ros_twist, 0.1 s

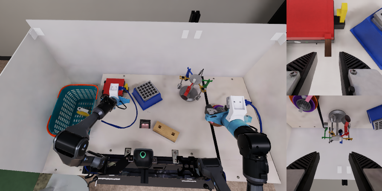R 208 -285 483, 78 -2 -63, 1 100 -2, 63. L 367 212 240, 57 -2 -82, -2 -100 1, 41. Camera -89 29 1077, 50 3 -86, 4 -100 -1

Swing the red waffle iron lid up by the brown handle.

right_twist: {linear: {x: 0.000, y: 0.000, z: 0.000}, angular: {x: 0.00, y: 0.00, z: 0.00}}
right_gripper: {position: 0.064}
left_twist: {linear: {x: 0.015, y: -0.001, z: -0.021}, angular: {x: 0.00, y: 0.00, z: 0.00}}
left_gripper: {position: 0.042}
